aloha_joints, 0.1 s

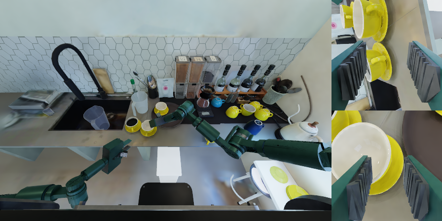R joints -55 100 60 -70 11 67 22, 511 72 103, 40 45 -80, 49 -84 -22, 29. L joints 87 61 -23 -116 40 64 17, 356 233 98, 76 -36 -54, -50 23 -84, 39. Torso joints 13. Base. Camera 62 0 747, 66 0 -75, 0 -100 0
[1.524, 1.072, -0.402, -2.022, 0.697, 1.124, 0.292, 0.48, -0.963, 1.738, 1.042, -1.217, 0.184, 1.163, 0.385, 0.37, 0.013, 0.000, 0.000, 0.000]

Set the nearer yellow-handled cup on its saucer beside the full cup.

[1.524, 1.072, -0.402, -2.022, 0.697, 1.124, 0.292, 0.50, -0.986, 1.654, 0.987, -1.442, 0.230, 1.313, 0.458, 0.38, 0.013, 0.000, 0.000, 0.000]
